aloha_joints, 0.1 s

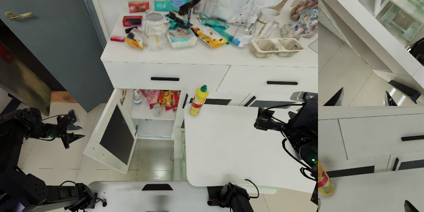R joints -23 45 79 -56 -10 -4, 230 -370 648, 89 -21 -41, -23 -97 0, 87. L joints 34 86 70 -75 35 92, 267 363 411, 29 -48 -82, -84 -54 2, 42. Camera 25 -7 993, 55 0 -83, -1 -100 0
[0.598, 1.495, 1.218, -1.303, 0.616, 1.608, 0.48, -0.409, 0.791, 1.374, -0.973, -0.175, -0.066, 1.00]

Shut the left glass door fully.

[0.558, 1.496, 1.105, -1.192, 0.601, 1.630, 0.00, -0.409, 0.791, 1.374, -0.973, -0.175, -0.066, 1.00]
